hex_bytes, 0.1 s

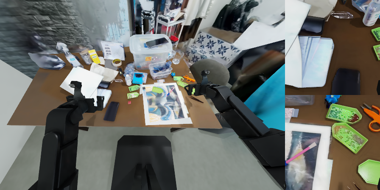R 332 455 327, -15 70 70, 98 2 20, 95. L -254 388 206, 1 64 77, 100 1 -1, 99. Base. Camera 591, 0 87 50, 100 0 0

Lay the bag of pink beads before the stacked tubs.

7BF8CA72D7FC810801092800800800800800800023800800800
